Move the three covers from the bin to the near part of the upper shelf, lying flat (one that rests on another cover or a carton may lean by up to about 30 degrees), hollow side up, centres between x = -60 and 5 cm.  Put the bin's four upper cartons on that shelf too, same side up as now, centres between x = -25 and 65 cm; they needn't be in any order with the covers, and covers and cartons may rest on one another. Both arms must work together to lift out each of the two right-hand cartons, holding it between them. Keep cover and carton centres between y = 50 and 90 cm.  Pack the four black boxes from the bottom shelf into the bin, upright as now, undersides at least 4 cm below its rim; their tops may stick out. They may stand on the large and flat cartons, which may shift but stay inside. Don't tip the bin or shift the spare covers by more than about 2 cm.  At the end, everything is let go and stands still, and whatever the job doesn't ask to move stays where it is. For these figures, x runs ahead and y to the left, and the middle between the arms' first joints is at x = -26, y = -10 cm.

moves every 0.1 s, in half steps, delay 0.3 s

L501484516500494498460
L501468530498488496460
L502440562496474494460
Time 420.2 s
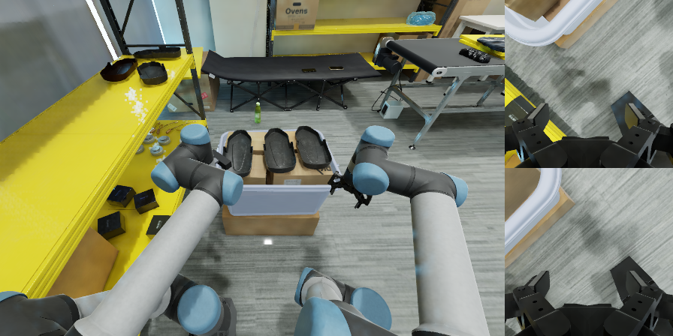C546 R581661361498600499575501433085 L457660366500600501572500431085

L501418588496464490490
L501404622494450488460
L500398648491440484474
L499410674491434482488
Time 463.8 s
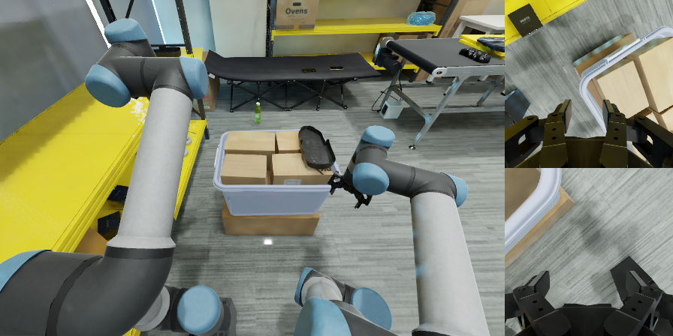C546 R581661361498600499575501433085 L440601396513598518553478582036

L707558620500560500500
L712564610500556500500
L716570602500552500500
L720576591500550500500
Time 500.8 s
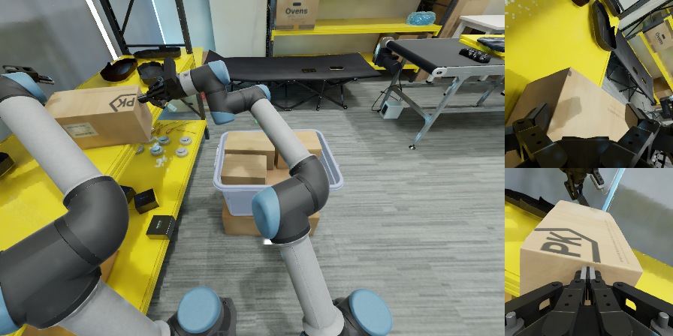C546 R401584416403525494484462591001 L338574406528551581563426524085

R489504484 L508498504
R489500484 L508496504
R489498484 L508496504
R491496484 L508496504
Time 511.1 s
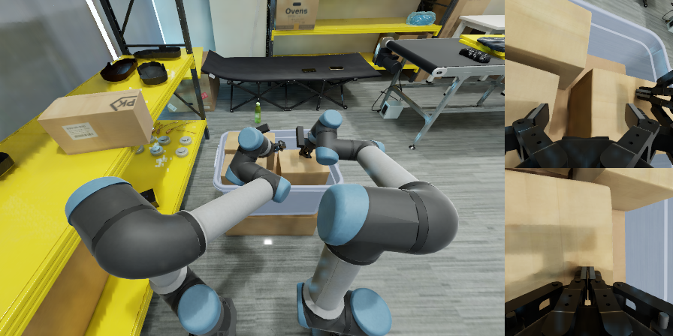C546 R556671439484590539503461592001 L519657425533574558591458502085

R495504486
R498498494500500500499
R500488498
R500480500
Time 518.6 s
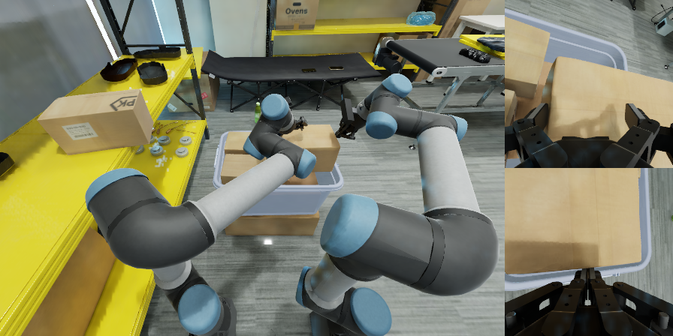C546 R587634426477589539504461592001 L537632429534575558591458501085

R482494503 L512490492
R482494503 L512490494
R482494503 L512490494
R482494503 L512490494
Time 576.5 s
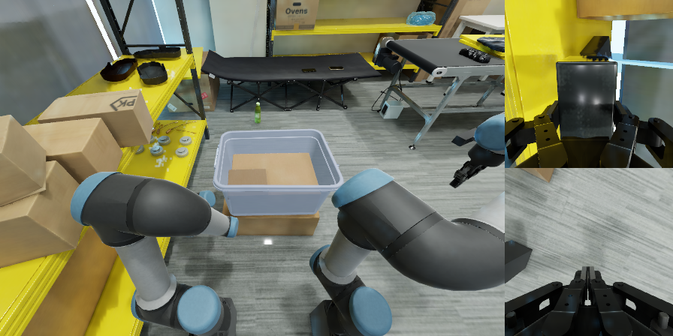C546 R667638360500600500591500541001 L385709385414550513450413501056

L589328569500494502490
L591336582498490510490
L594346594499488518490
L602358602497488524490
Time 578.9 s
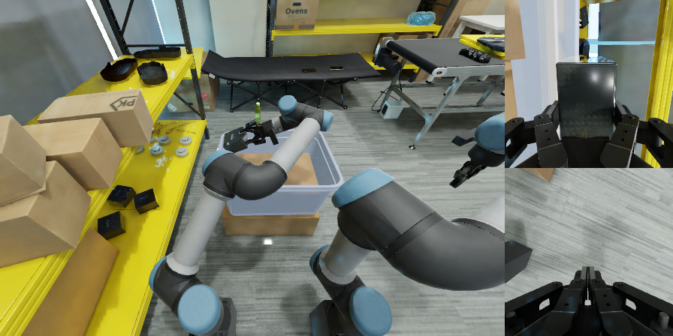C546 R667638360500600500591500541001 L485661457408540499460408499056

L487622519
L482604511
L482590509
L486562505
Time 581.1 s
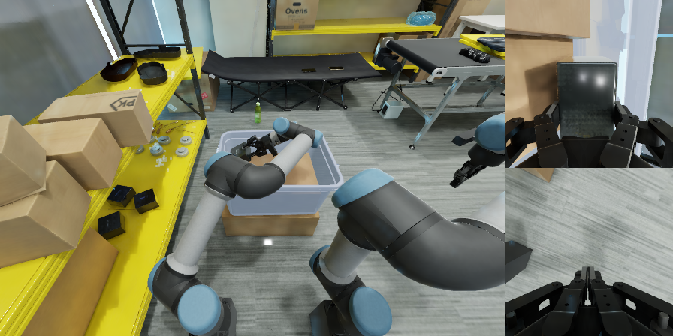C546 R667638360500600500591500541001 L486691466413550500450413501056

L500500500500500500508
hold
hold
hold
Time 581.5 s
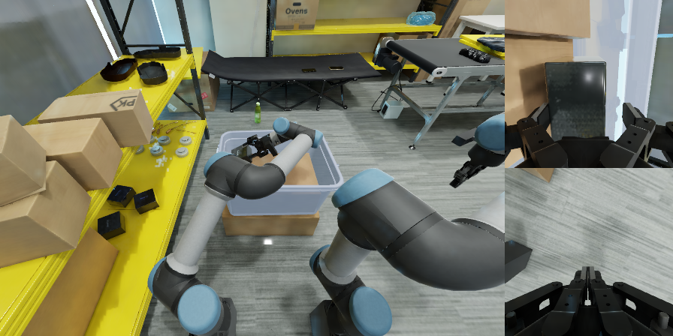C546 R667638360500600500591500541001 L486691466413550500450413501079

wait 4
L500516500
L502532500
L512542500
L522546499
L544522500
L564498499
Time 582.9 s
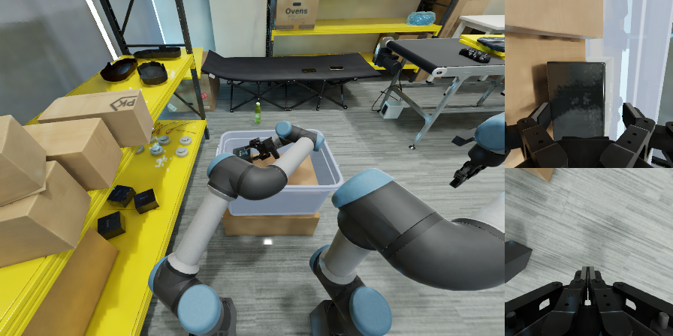C546 R667638360500600500591500541001 L490696466413550500450413501079

L470422499504494500481
L430408499506494500481
L380398499508494502481
L344390498510494502490
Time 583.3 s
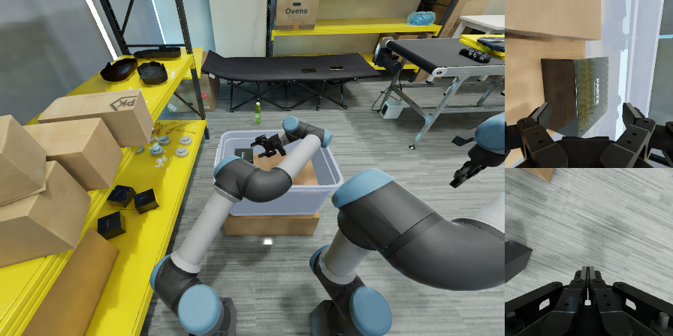C546 R667638360500600500591500541001 L497691466413550500450413500079

L314394499510492500490
L296398502510490494500
L286400504509488486500
L282400507507486478500
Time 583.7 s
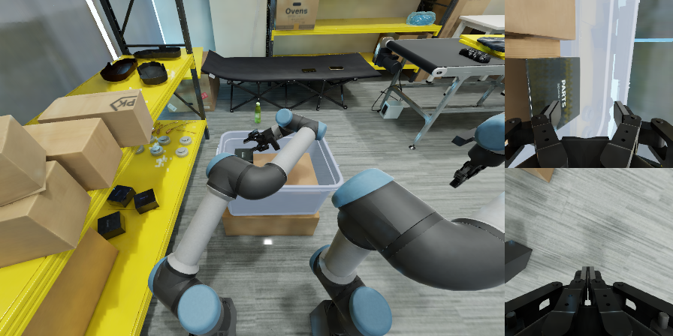C546 R667638360500600500591500541001 L485680466413549498451413497060

L278418511507486472500
L274436515507486470500
L277478519505484466500
L277516521505484464500
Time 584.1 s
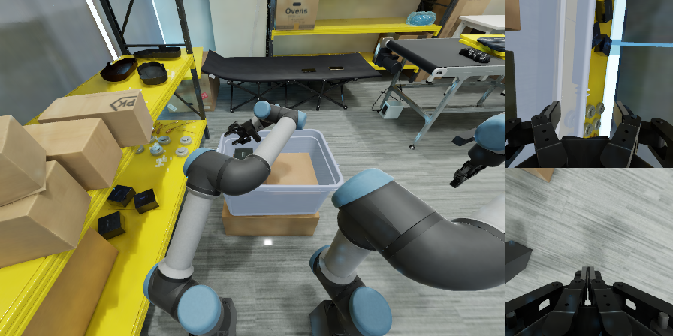C546 R667638360500600500591500541001 L460669466415553496447415492060

L287558520502482460500
L295590520500480458500
L306616516498478458500
L314636511494478458500
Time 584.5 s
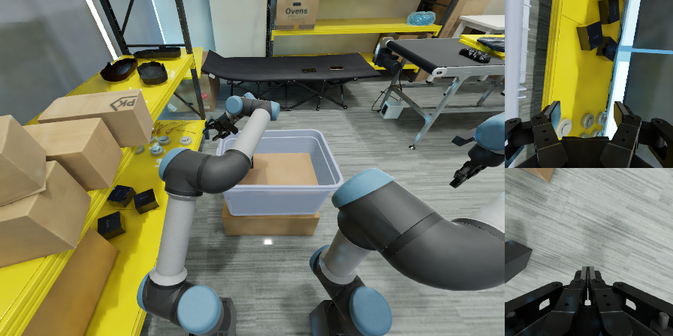C546 R667638360500600500591500541001 L437665468422563492439422488060

L322648507490476460500
L328650503489476462500
L334648497487476464500
L338646492487476464500
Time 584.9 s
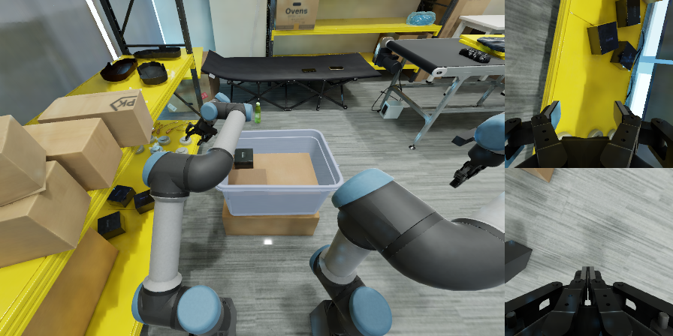C546 R667638360500600500591500541001 L410679471437576484426435482060

L337640486487476466500
L337638482487474466500
L335630472487474464500
L332624463489476462500
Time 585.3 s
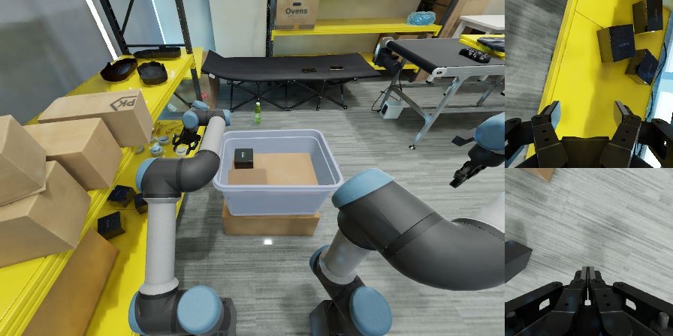C546 R667638360500600500591500541001 L392694471449583475420444478060

L332614447495476462500
L331604433498478460500
L333592414502478460500
L334582402504478460500
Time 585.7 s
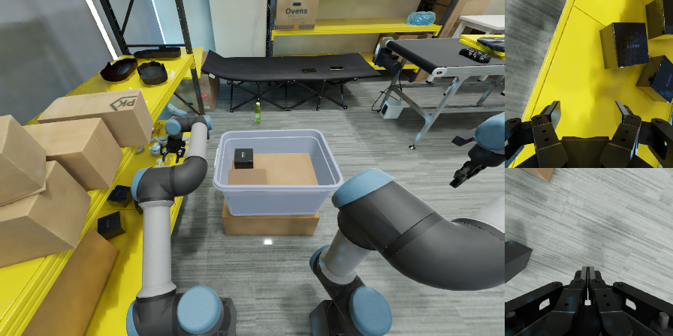C546 R667638360500600500591500541001 L373711468465587466415454472060

L342568394507478464500
L350556390507480466500
L372544401507482472500
L393534414507486476500
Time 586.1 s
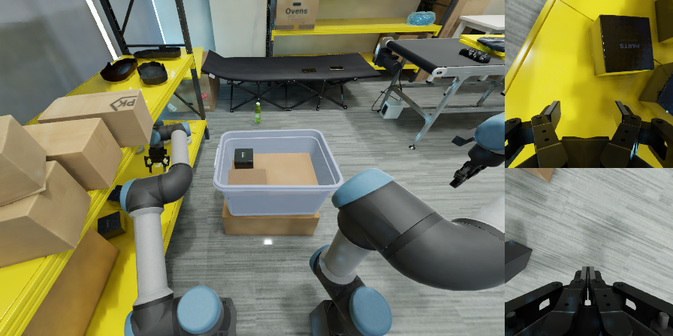C546 R667638360500600500591500541001 L350724458485591462412470463060

L428524439505490484500
L454516462504494490500
L475510479504496494500
L488506488
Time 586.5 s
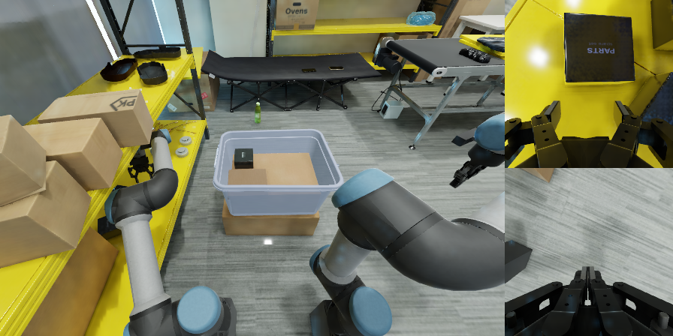C546 R667638360500600500591500541001 L334730446499593464412482456060

L494504494
L496500498
L498496500
L498494502
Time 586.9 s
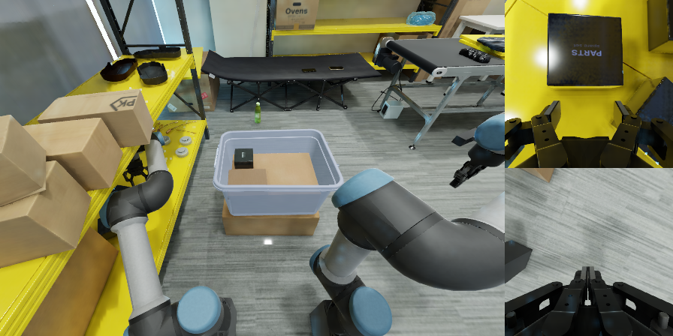C546 R667638360500600500591500541001 L330731443503594465412486454060

L500494502
L500494502
L500494502
L500496502
hold
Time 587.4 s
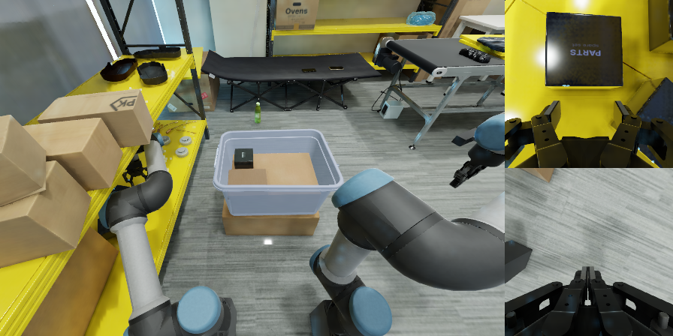C546 R667638360500600500591500541001 L330732442504594465412487454060

hold
hold
hold
hold
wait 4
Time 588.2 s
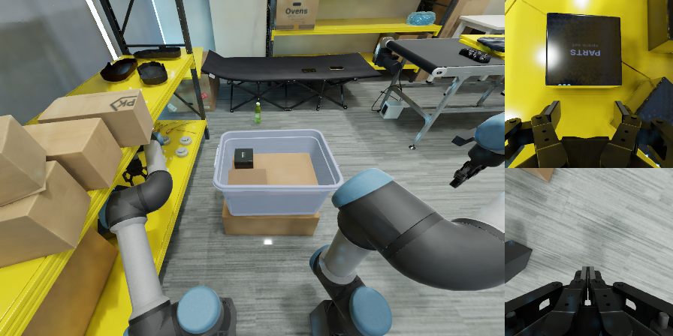C546 R667638360500600500591500541001 L330731442504594466412487454060

L500526500498500500500
L500550500
L500576502496498500500
L498592502
L504588492496498498500
L507578484
L515556469496496496500
L520540457494492496500
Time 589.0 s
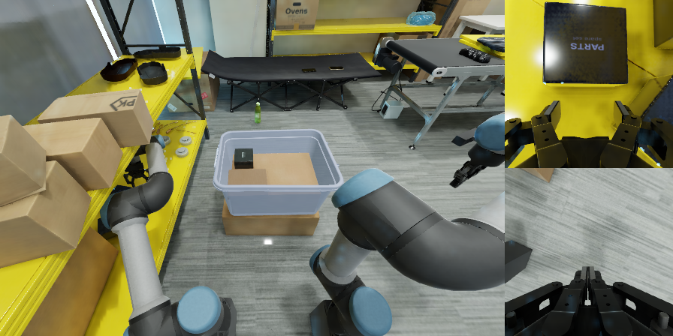C546 R667638360500600500591500541001 L330738443504594465413486453060

L522520441488480492500
L523508429484470489500
L527502419477460485500
L531500413473452483500
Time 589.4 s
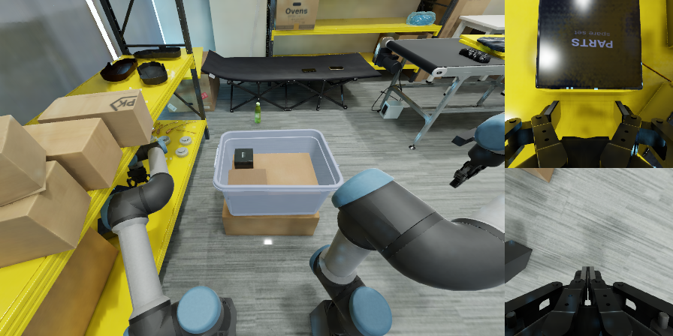C546 R667638360500600500591500541001 L331746440505593463413486452060

L535498411469448481500
L538500408467446481500
L545502410467444481500
L549502410467444481500
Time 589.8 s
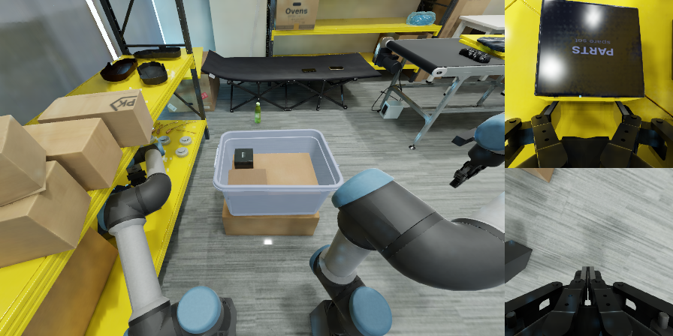C546 R667638360500600500591500541001 L335746431516589457420486441060

L553502414465444481500
L557502418465444481500
L563498423463446479500
L569496427461448480500
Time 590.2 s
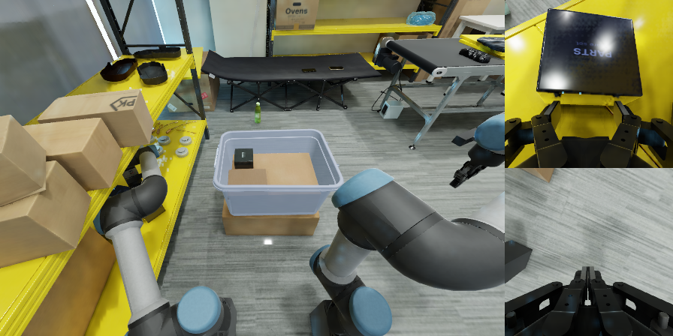C546 R667638360500600500591500541001 L340746421533581451434483427060

L577492431461452476500
L585492433463456471500
L578492445469466473500
L566492455477474477500
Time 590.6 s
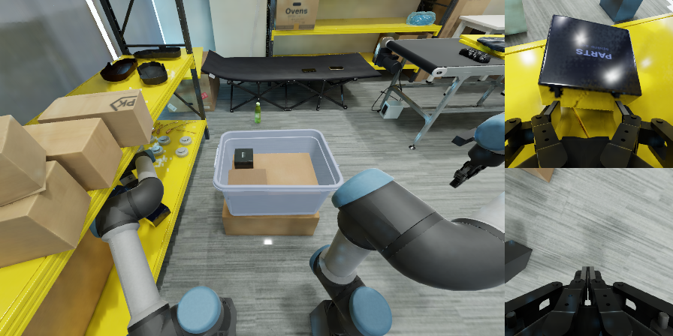C546 R667638360500600500591500541001 L347746412550570449450475417060

L557492466481482481500
L549492472485486483500
L535494481492492488500
L521494485494494492500
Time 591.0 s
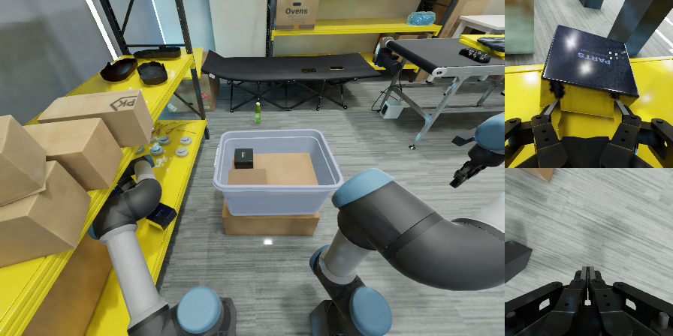C546 R667638360500600500591500541001 L356746405564558449459469414060

L512496492498496496500
L506496494
L502496496
L500496498
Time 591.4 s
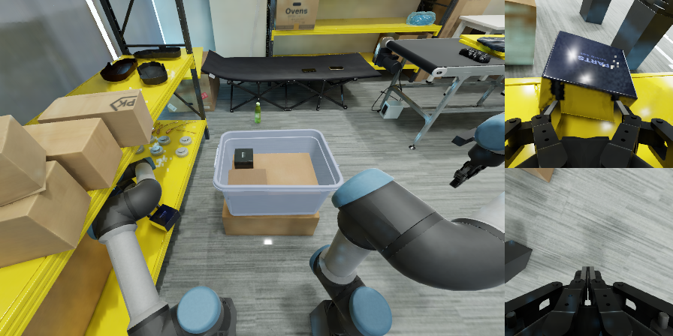C546 R667638360500600500591500541001 L361746402570551449462467414060

L500496498
hold
hold
hold
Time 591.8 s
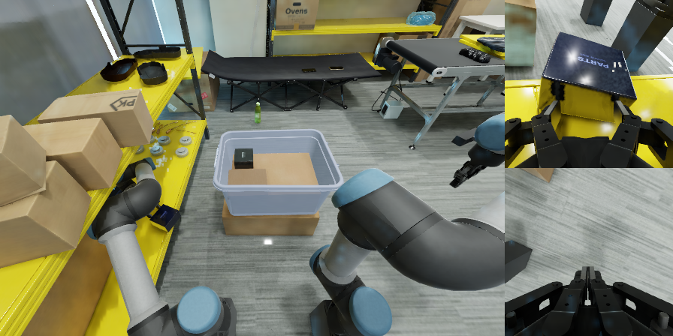C546 R667638360500600500591500541001 L362745402570550450462467414060

hold
hold
hold
L497494522494504508525
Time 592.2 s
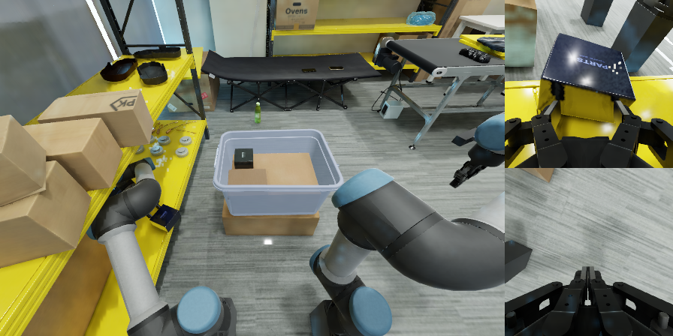C546 R667638360500600500591500541001 L362745402571550450462467414060

L494488544491506516525
L491480574483510531525
L492474596478514541525
L514472598468520553516
L538470591460524562500
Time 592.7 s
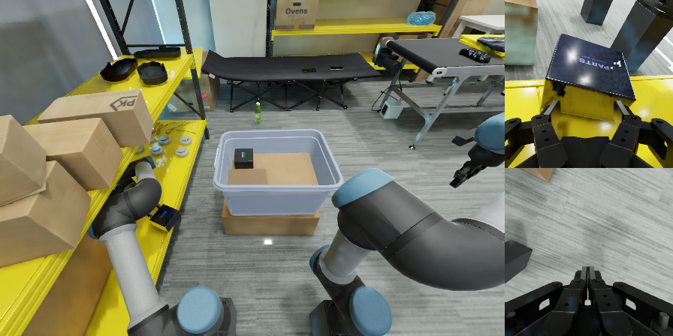C546 R667638360500600500591500541001 L361744404569552449463464414064

L567474565451528568500
L588478547443530572500
L603486518437530573500
L614492498433532573500
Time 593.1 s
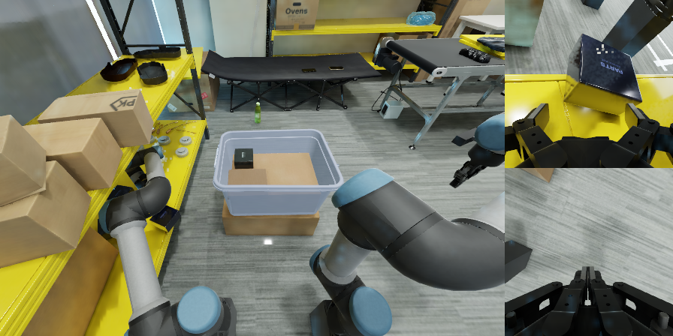C546 R667638360500600500591500541001 L362740415553557438466447422085

L615498481431530569500
L613498474433530567500
L599504470440526558500
L585512471448522550500
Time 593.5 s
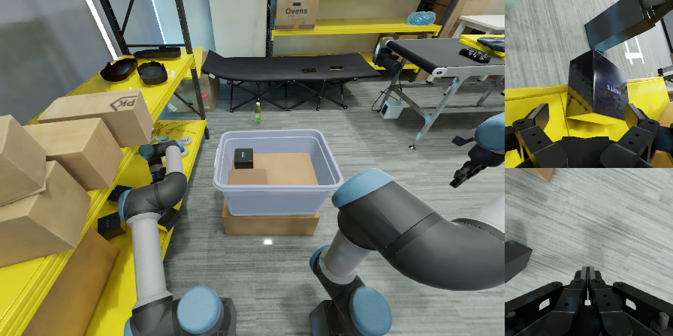C546 R667638360500600500591500541001 L373737418528551419477421443085

L561536470463516535500
L539556470475510523500
L521562463484506513500
L510564456490504506500
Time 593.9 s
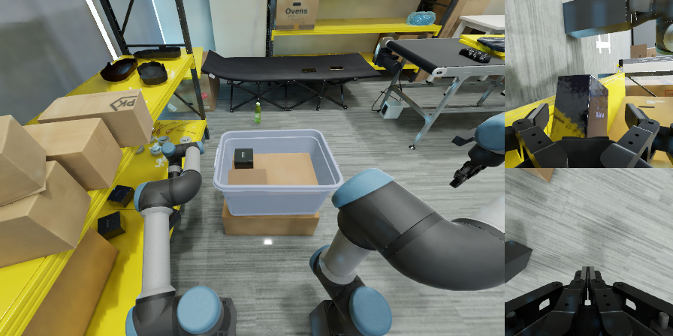C546 R667638360500600500591500541001 L385737415508533406494406466085

L505550462494502502500
L503534472
L503518484
L502508492
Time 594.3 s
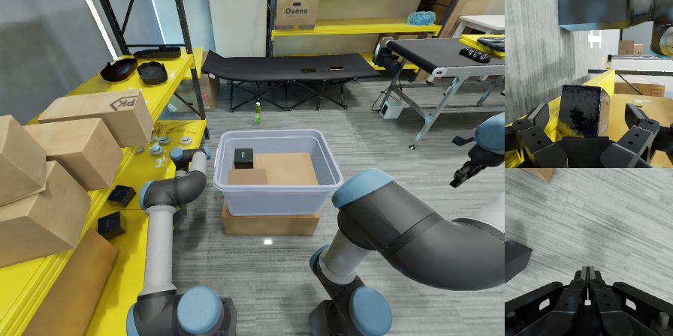C546 R667638360500600500591500541001 L389743411503526404500404474085

L502504496
hold
hold
hold
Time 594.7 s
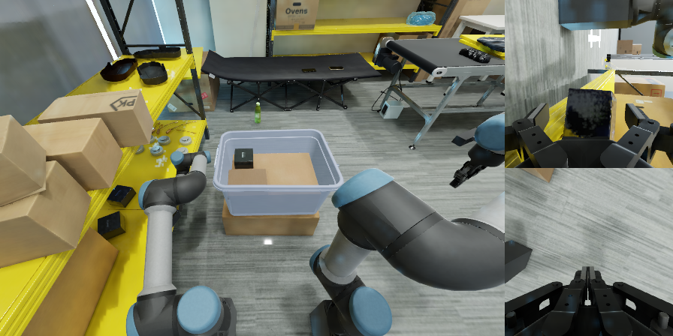C546 R667638360500600500591500541001 L389746409503525403501403475085

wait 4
L499498484
L501500466
L500500450
L500500438
L499500432
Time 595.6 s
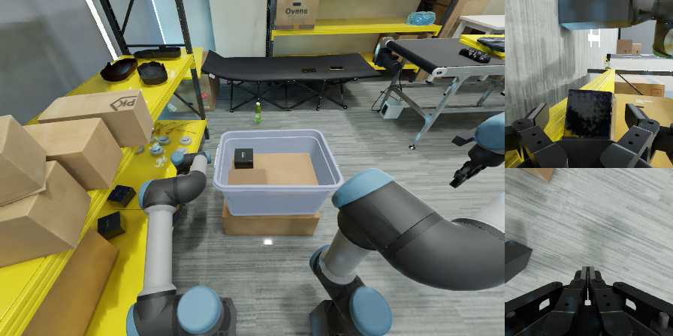C546 R667638360500600500591500541001 L389746408503525403500403475085

L499502428
L500500444
L498498460
L497486476500500496500
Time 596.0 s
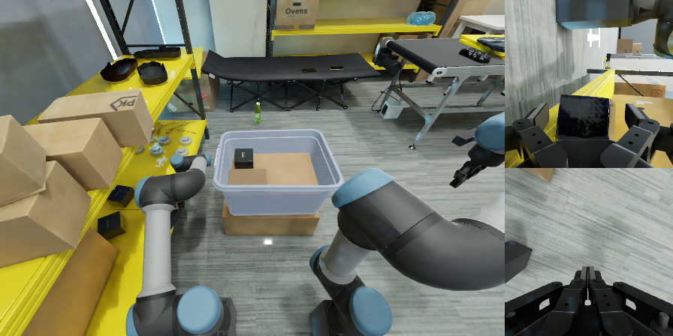C546 R667638360500600500591500541001 L390746402502525403501403475085

L493474486500500494500
L492464492500500490479
L492458494500500488479
L492456494500500488460
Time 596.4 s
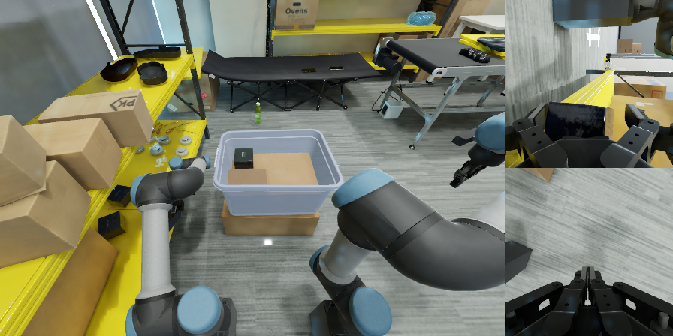C546 R667638360500600500591500541001 L390745397502525403500403475085

L492458496500500490460
L492464496500500490460
L494468496500498492460
L494478498500498494460
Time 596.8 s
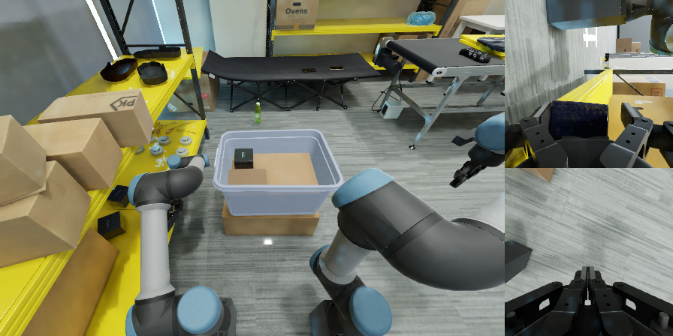C546 R667638360500600500591500541001 L389741396503525403496403475070

L496486498500498496460
L498492498500498498460
L498496498
hold
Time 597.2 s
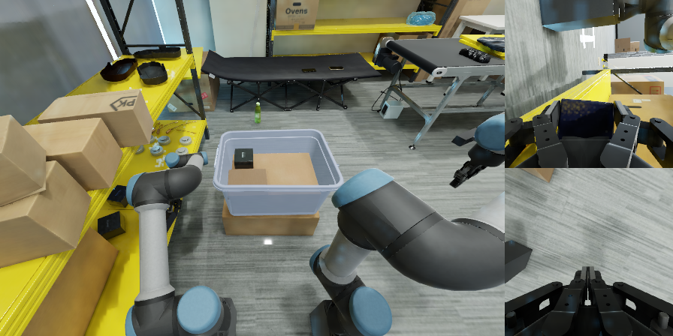C546 R667638360500600500591500541001 L388737396504525403493403475058

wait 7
L500490510
L501480520
L501460532498504500490
L501442538498508500490
L508412550498516498490
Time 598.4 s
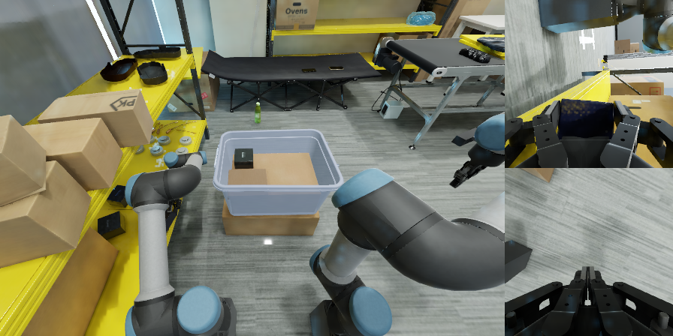C546 R667638360500600500591500541001 L388736396505525403492404475058

L512384560500522496490
L526356563510532490490
L539332565521540483490
L556320558531558477490
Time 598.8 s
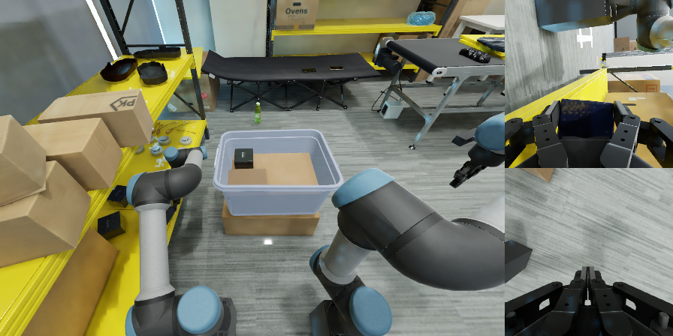C546 R667638360500600500591500541001 L388730400503525403492404475058

L568312551537574471490
L578310545535584473490
L582308541531588475490
L595314536526580493490
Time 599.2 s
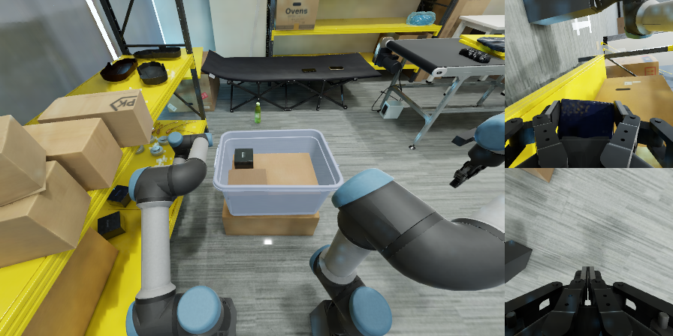C546 R667638360500600500591500541001 L392710408489532406481406470058

L609320536522572509490
L627326531517564525490
L639332529511558536490
L657350524501554536490
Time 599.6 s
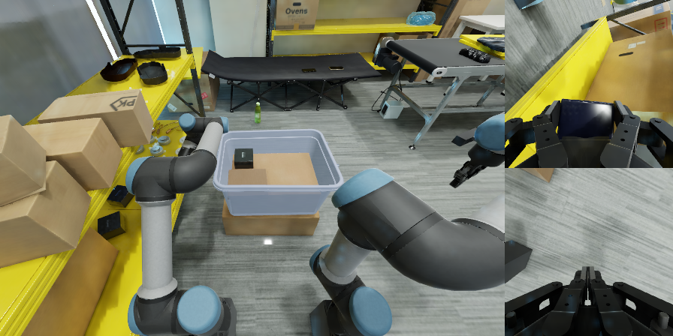C546 R667638360500600500591500541001 L402686413462547420462413468058

L671368519495550534490
L691394513489548526490
L704414508487544521490
L718436495487540515490
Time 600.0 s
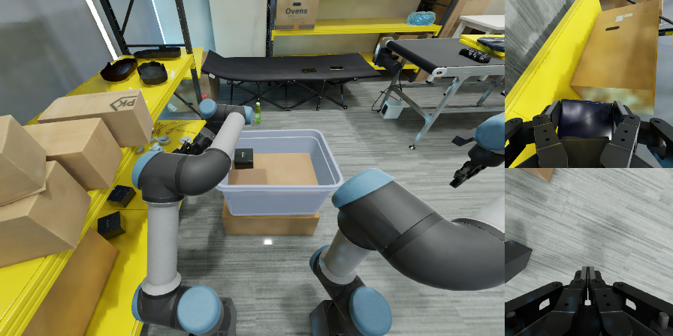C546 R667638360500600500591500541001 L418666417439544435465410473058

L728454487488538510490
L727480473490532502490
L725500463490528496490
L716536455487524480490
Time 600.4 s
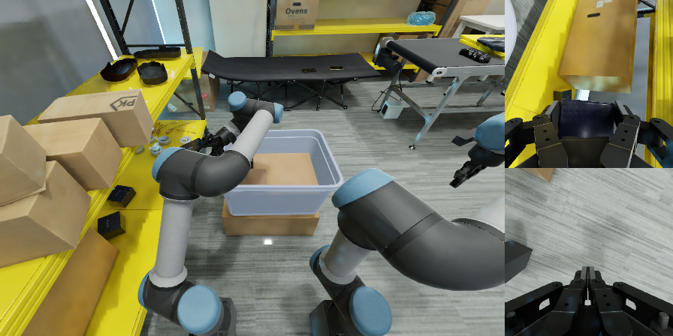C546 R667638360500600500591500541001 L441654418424535446469406483058

L710566450487522468490
L674594453485520465490
L638612459487518464490
L583626467489512474490
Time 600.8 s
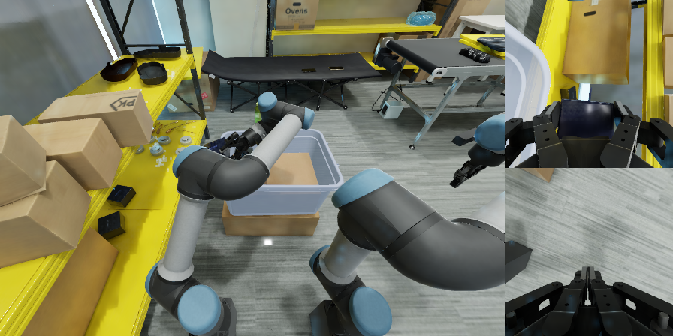C546 R667638360500600500591500541001 L468653414418535454466406491058

L539634474493508484490
L511624482496504492490
L495612486
L490596488
